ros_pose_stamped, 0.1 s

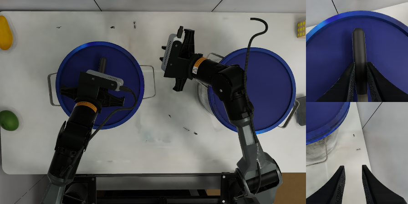R 478 -17 280, 34 59 -73, 94 -16 31, 25. L 407 167 287, 54 -12 -83, -22 -98 0, 17. Camera 407 33 1097, -8 -2 -100, -1 -100 2
right_pose: {position: {x: 0.4775, y: -0.0169, z: 0.2800}, orientation: {x: -0.677, y: -0.639, z: -0.351, w: 0.104}}
right_gripper: {position: 0.0250}
left_pose: {position: {x: 0.4071, y: 0.1674, z: 0.2865}, orientation: {x: 0.951, y: -0.104, z: 0.288, w: 0.030}}
left_gripper: {position: 0.0173}

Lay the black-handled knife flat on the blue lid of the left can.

right_pose: {position: {x: 0.4777, y: -0.0172, z: 0.2798}, orientation: {x: -0.677, y: -0.639, z: -0.351, w: 0.104}}
right_gripper: {position: 0.0247}
left_pose: {position: {x: 0.4066, y: 0.1686, z: 0.2702}, orientation: {x: 0.957, y: -0.106, z: 0.269, w: 0.026}}
left_gripper: {position: 0.0000}
